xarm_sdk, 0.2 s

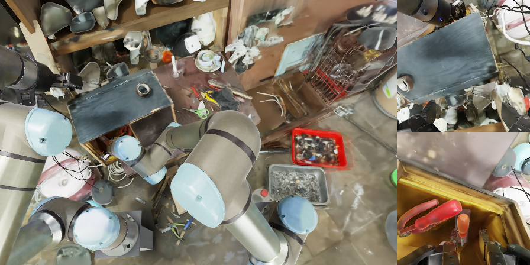R 339 346 65, 41 49 -77, -77 64 -1, 32. L 367 366 419, 49 0 -87, -1 100 -1, 88. Camera -103 -9 954, 48 -2 -88, -6 -100 -2
right.set_servo_cartesian([338.9, 346.3, 65.2, -179.6, 39.7, -129.7])
right.set_gripper_position(308)
left.set_servo_cartesian([367.4, 365.7, 419.2, -179.6, 29.2, -179.1])
left.set_gripper_position(849)

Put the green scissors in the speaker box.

right.set_servo_cartesian([329.1, 340.7, 75.1, -179.5, 39.7, -129.7])
right.set_gripper_position(306)
left.set_servo_cartesian([367.4, 365.8, 419.3, -179.6, 29.2, -179.1])
left.set_gripper_position(850)
